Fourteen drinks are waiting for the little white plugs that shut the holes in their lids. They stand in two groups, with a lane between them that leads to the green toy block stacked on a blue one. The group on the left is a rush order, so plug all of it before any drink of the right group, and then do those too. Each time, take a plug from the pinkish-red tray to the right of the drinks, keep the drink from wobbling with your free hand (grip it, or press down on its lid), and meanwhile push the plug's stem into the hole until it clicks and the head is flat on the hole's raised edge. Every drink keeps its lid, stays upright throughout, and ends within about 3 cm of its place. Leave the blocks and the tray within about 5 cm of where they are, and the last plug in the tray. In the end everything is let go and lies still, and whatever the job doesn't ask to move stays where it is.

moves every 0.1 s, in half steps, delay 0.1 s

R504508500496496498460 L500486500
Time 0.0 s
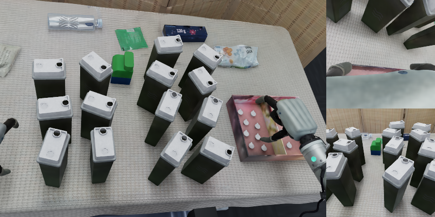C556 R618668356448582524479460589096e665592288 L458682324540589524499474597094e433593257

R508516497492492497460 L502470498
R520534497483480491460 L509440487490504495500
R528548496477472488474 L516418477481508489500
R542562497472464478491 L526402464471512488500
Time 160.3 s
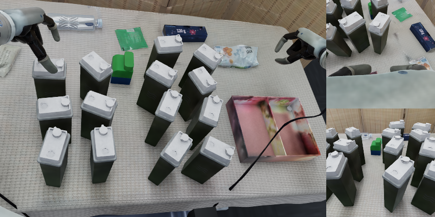C556 R623642395432572513520500598031e647554304 L474636361563577492489520597093e450546274

L373484461502498506500
L387488464502498506500
L401490467502498506500
L438496480
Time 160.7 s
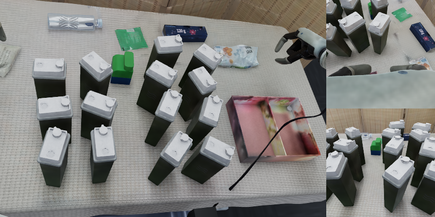C556 R623642395432572513520500598031e647554304 L450634353560580494485518597093e449545270

L463502489
L490502497
L496498500
L502496502
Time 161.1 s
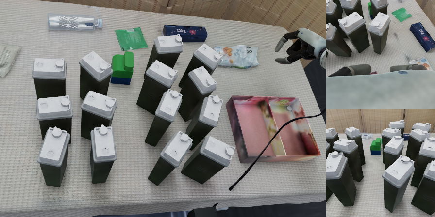C556 R623642396432572513520500598031e647554304 L442634351559581495485518597093e448547269

L502496502
L502496502
L502496502
hold
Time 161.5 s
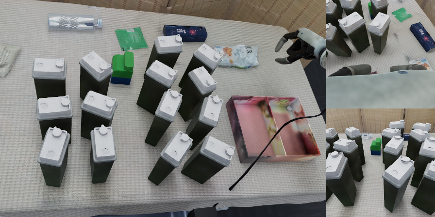C556 R623642396432572513520500598031e647554304 L442634351559580495485517597093e448547269

hold
hold
hold
hold
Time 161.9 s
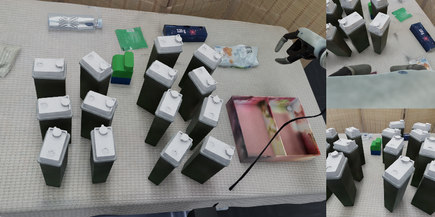C556 R623642396432572513520500598031e647554304 L443634351559580495485517597093e448547269

hold
hold
hold
hold
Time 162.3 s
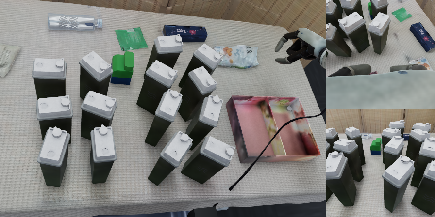C556 R623642396432572513520500598031e647554304 L443634351559580495485517597093e448547269

done
